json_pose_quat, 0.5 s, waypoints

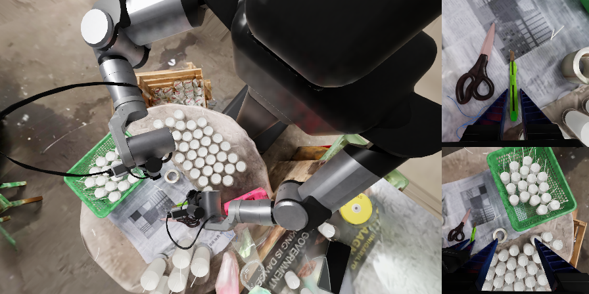R 460 -210 191, 40 -18 -90, -42 -91 0, 82. L 515 10 15, 39 -27 -88, -57 -82 0, 27. Camera 277 -3 869, -7 -6 -100, -65 76 0
{"right": {"position": [0.460, -0.210, 0.191], "rotation": [0.048, 0.952, -0.208, 0.221], "gripper": 0.082}, "left": {"position": [0.515, 0.010, 0.015], "rotation": [0.074, 0.925, -0.291, 0.231], "gripper": 0.027}}

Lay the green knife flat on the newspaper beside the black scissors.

{"right": {"position": [0.460, -0.210, 0.190]}, "left": {"position": [0.501, 0.018, 0.091], "rotation": [0.071, 0.925, -0.293, 0.231], "gripper": 0.032}}
